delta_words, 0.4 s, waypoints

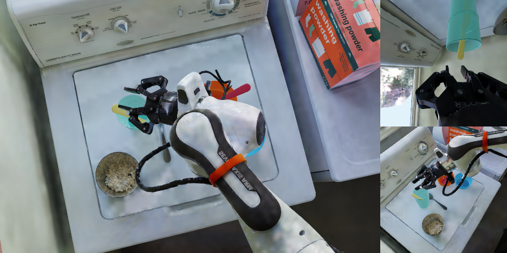R -152 956 206, -85 45 27, -29 2 -96, 41. Camera 1155, 0 99 14, 100 0 0

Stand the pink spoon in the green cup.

R right 161 up 24 away 24 tipnear 1 ccw 17 tipright 17 close 1
